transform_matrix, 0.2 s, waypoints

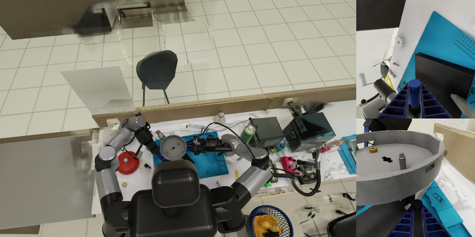R 410 -90 130, 22 94 -27, 97 -23 0, 14. L 332 52 146, -60 -39 -70, 59 39 -71, 18. Camera -83 -35 1323, 50 -3 -86, -11 -99 -2
right matrix: 0.065 0.974 0.217 0.410 0.262 -0.227 0.938 -0.090 0.963 -0.004 -0.270 0.130; gripper: 0.014
left matrix: -0.545 0.589 -0.597 0.332 0.838 0.386 -0.385 0.052 0.003 -0.710 -0.704 0.146; gripper: 0.018

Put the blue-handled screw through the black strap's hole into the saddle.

right matrix: 0.065 0.973 0.222 0.410 0.261 -0.231 0.937 -0.090 0.963 -0.003 -0.269 0.129; gripper: 0.000
left matrix: -0.548 0.592 -0.591 0.333 0.836 0.388 -0.387 0.051 0.000 -0.706 -0.708 0.145; gripper: 0.033
